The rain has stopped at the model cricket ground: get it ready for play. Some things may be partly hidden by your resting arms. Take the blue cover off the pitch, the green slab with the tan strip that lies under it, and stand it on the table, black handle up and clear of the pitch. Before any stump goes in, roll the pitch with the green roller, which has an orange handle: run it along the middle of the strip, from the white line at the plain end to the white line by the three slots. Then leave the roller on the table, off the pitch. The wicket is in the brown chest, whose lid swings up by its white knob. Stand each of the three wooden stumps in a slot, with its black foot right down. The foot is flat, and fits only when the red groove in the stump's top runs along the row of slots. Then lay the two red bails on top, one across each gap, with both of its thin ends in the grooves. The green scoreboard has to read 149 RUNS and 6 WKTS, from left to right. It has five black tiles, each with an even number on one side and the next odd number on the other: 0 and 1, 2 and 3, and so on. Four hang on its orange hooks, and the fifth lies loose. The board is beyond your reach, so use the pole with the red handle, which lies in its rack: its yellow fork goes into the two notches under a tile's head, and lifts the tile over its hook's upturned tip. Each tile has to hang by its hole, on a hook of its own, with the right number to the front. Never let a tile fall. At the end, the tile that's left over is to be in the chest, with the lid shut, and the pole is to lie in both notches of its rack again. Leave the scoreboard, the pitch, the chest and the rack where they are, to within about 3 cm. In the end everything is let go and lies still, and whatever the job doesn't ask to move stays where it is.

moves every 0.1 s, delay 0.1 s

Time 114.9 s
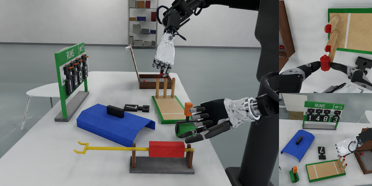C520 R526560472482595524508526404014e576474521 L530569363416550478501542591069e605486324

R500504500e498496492
R500505500e498495492
R497502499
R498502498
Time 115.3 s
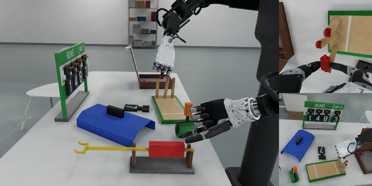C520 R526563473483595525508527404014e576474519 L530569363416550478501542591069e605486324

R499503499
R500504499
R499503500e499497495
Re499496495
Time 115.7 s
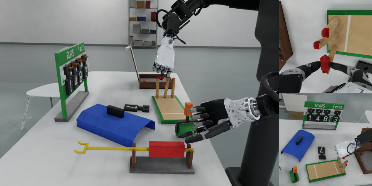C520 R526564472482595524507526404014e575474518 L530569363416550478501542591069e605486324

hold
hold
hold
R501498500
R501495500
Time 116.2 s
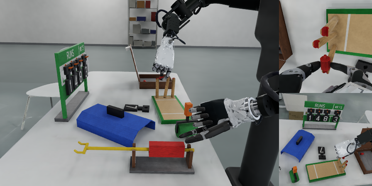C520 R526563472482595525507527404014e576472518 L530569363416550478501542591069e605486324

R502486497499500500500
R501479493497500501500
R504488480491500500500
R507500471486500499500e499503499
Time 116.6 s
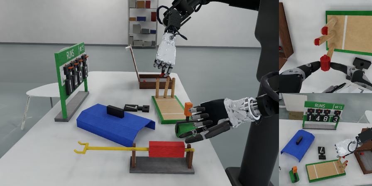C520 R527558468482597519508521403014e576471518 L530569363416550478501542591069e605486324

R508506477489500499500e498504497
R508506476490500499500
R509507469486500499500
R508506475489500499500
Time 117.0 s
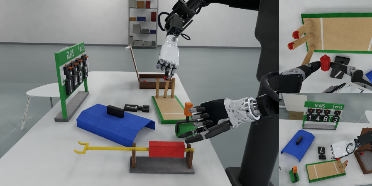C520 R531561457483599501508502400014e575475518 L530569363416550478501542591069e605486324

R509510477489500498500
R509513471487500499500
R508514478490500498500
R506517484493500499500
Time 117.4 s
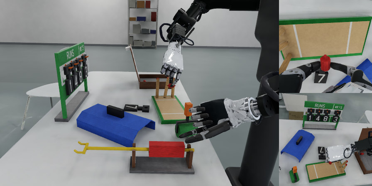C520 R534566447486598486508487401014e575483517 L530569363416550478501542591069e605486324

R503522486494500499500
R505527489495500499500
R504528491496500499500
R504529492497500499500
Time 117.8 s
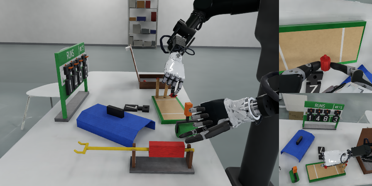C520 R535576443486597479508480402014e575493514 L530569363416550478501542591069e605486324

R504529491497500499500e508535491
R504519494e508527497
R503510498
R500505500
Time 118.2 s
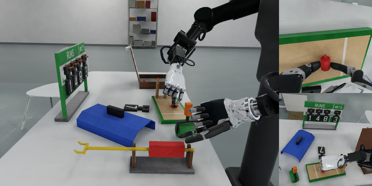C520 R536584441487596476508477403014e577502511 L530569363416550478501542591069e605486324

R499504499
R499502499500500500518
R500501500500500500518
R500500500500500500507
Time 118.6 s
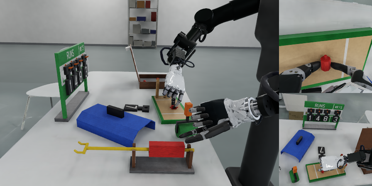C520 R536585441487596476508477403019e577503511 L530569363416550478501542591069e605486324

hold
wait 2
R500481501
R500460501
R494449508502500502500e498464527
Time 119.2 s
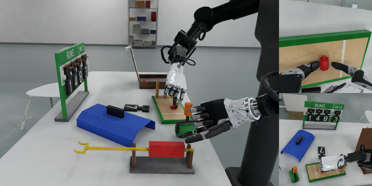C520 R537575441488597478508478403019e577496516 L530569363416550478501542591069e605486324

R492450516505500502500e500462525
R493460528510500502500
R491467536514499503500
R492473536513499503500
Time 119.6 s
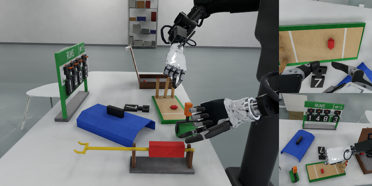C520 R536563452487599491509493401019e577483523 L530569363416550478501542591069e605486324

R492477532511500503500
R495482526509500502500
R496488522505500502527
R498493521502499501527e504485505
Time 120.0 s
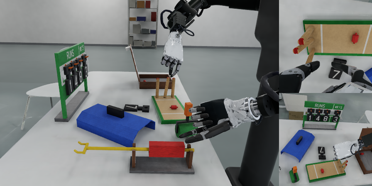C520 R534556463484599504510506401033e579474526 L530569363416550478501542591069e605486324

R499496519501500500513e504487503
R496495509
R498497507
R499499509
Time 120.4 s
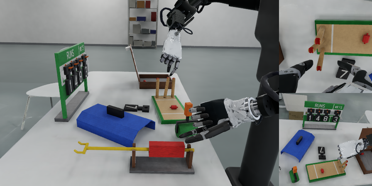C520 R534556470484599505510507401042e580470528 L530569363416550478501542591069e605486324

R499499509
R500499508e501493499
R500499507e501492498
R498497505
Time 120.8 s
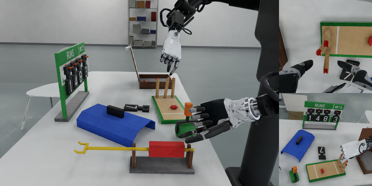C520 R534556473485599506510507401042e581470529 L530569363416550478501542591069e605486324

R498498505
R499499504
R499499502
hold
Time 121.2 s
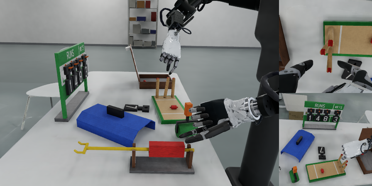C520 R534556475484599505510507401042e581469529 L530569363416550478501542591069e605486324

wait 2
R499506500
R499513500
R501517499
R501517499
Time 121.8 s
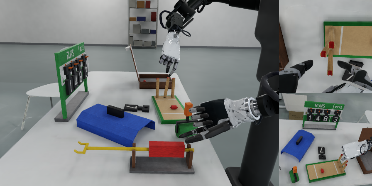C520 R534560475484599505510507401042e580472529 L530569363416550478501542591069e605486324

R500517499
R500517499
R501510499500499500495e497503494
R501503499500499500495e498498496
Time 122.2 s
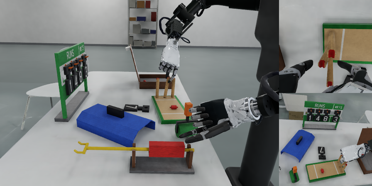C520 R534567475485599505510507401042e579475528 L530569363416550478501542591069e605486324

R498498497500500501495
R498499498500500501495
R499499498500500500495
R500499499500500500495
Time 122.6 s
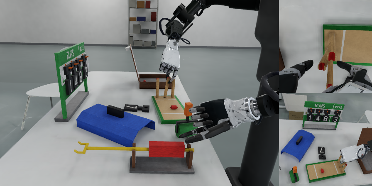C520 R534566475484599506510507401038e579475527 L530569363416550478501542591069e605486324

R499499500500500501495
R500500500500500501495
R500500500500500500495
R500500500500500500495
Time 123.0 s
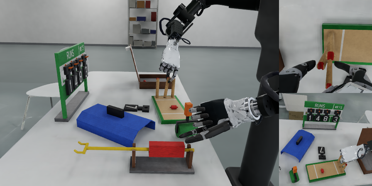C520 R534566475484598506510507401029e579474527 L530569363416550478501542591069e605486324

R500500500500500500495
R500500500500500500495
R500500500500500500495
R500500500500500500495
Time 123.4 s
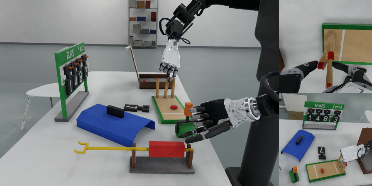C520 R534566475484598506510507401019e579474527 L530569363416550478501542591069e605486324

R500500500500500500495
R500500500500500500495
R500500500500500500495
R500500500500500500495
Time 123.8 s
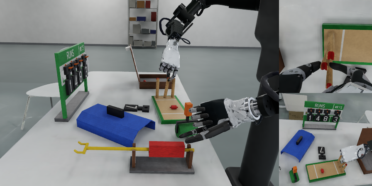C520 R534566475484598506510507401013e579474527 L530569363416550478501542591069e605486324

R500500500500500500495
R500500500500500500495
R500500500500500500495
R498500499500500500507
R497500498
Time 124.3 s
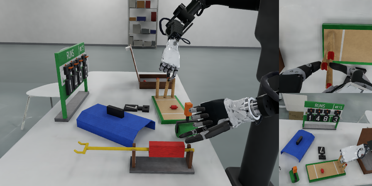C520 R534566475484598506510507401012e579475526 L530569363416550478501542591069e605486324

R496500497
R496500497
R496500497
R496500497
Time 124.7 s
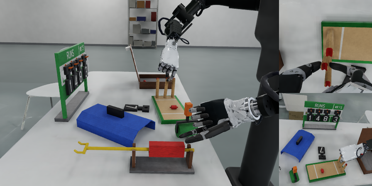C520 R532566474483598506510508401012e578475525 L530569363416550478501542591069e605486324

R496500497
R496500497
R497500498499500500525
R499500498499500500525
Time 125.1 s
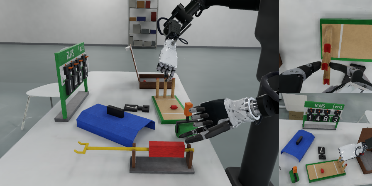C520 R531566473483598505510507401016e578476524 L530569363416550478501542591069e605486324

R500501499500500500511
hold
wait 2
R500491500
R500482500
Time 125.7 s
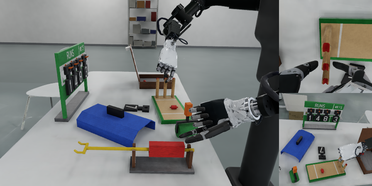C520 R531565473484599506510507401024e578475524 L530569363416550478501542591069e605486324

R499476500
R499476500
R501486485497500501500
R504496471494500501500e496497490
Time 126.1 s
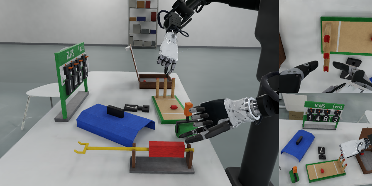C520 R531557469483598502510504401024e578471524 L530569363416550478501542591069e605486324

R505501479496500500500e496498490
R504506479497499500500
R505510471495500501500
R508513466494500501500
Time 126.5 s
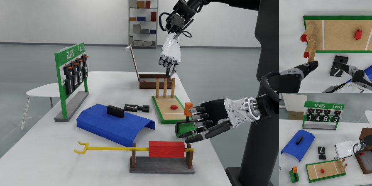C520 R532560458481598496509498400024e576473520 L530569363416550478501542591069e605486324

R508517468494499500512
R508520470494499500512
R507520474495500500507
R505513484
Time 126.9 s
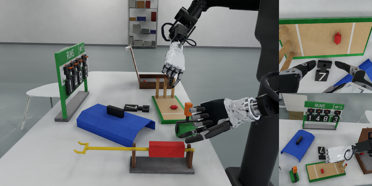C520 R535566448481597489509490401033e575479517 L530569363416550478501542591069e605486324

R503513490498500500500
R501514491e500519499
R503516492e501520500
R503514495499500499500
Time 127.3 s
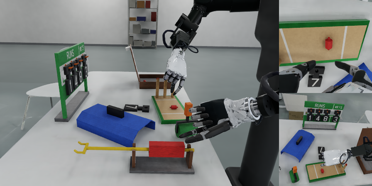C520 R535572444480597487509489401033e574485515 L530569363416550478501542591069e605486324

R503511496
R502508496499500500500
R501507496
R501507497
